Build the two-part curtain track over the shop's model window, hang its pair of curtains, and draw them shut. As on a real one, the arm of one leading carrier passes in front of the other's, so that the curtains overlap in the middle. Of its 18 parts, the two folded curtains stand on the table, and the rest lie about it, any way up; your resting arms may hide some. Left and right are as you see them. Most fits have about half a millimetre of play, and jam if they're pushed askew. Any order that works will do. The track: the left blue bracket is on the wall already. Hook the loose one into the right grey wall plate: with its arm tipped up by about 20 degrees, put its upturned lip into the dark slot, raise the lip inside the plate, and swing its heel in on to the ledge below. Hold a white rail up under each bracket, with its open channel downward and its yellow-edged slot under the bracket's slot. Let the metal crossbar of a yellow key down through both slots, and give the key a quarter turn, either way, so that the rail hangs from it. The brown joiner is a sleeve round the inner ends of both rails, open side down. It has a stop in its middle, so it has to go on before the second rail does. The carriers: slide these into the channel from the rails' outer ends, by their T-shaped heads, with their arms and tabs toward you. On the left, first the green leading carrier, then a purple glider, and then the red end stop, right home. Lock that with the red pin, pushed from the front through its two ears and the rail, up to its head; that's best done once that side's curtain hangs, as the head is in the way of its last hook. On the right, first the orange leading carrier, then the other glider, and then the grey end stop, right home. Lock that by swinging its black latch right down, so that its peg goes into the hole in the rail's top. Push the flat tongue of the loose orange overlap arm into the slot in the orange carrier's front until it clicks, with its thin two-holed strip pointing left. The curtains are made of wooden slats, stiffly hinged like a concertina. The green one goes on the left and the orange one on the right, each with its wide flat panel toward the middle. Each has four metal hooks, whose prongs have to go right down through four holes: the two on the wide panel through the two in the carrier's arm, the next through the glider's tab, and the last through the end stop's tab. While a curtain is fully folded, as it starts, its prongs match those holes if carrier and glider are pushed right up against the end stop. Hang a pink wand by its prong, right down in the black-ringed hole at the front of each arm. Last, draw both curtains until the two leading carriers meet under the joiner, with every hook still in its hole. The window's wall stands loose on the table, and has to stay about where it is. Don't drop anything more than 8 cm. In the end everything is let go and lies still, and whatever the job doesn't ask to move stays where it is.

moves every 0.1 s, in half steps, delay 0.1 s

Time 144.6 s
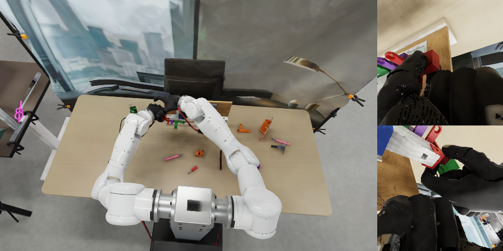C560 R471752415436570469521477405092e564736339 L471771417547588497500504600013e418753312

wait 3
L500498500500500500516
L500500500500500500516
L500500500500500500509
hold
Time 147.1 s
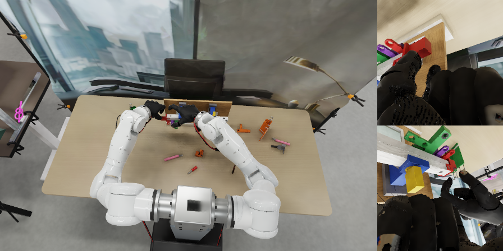C560 R491752401430571491520506402075e588749318 L468764417548588497500504600022e416751314

R584576431506516498491
R576586433502518496488
R574592439500520492492
R567602446493522490489
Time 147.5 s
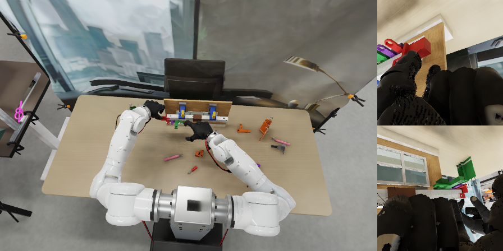C560 R508767389431573504507512401056e602752297 L468764417547588497500504600022e416751314

R563608454491524489493
R552614465489528485495
R544620469487530483500
R527612480485526485500
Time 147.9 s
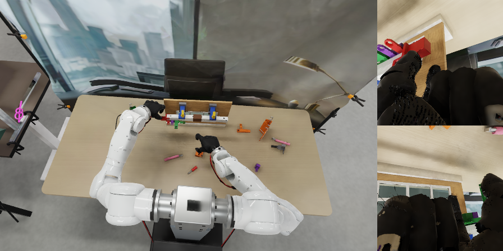C560 R521788382441579513488507401045e605752284 L468764417547588497500504600022e416751314

R515602491485524485500
R506572500489518489500
R498548502492512493500
R498520504496506496500
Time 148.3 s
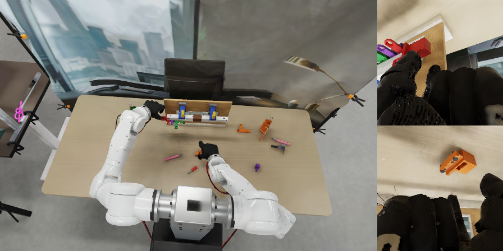C560 R525807381452586514472501404044e599756282 L468764417547588497500504600022e416751314

R496506500
hold
hold
R488516503
R482528505
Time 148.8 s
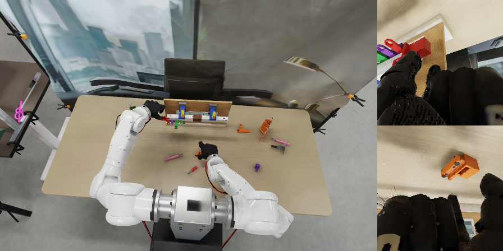C560 R524808381452587514472500404044e597757283 L468764417547588497500504600022e416751314

R480532503
R484524505
R486520503
R492512502
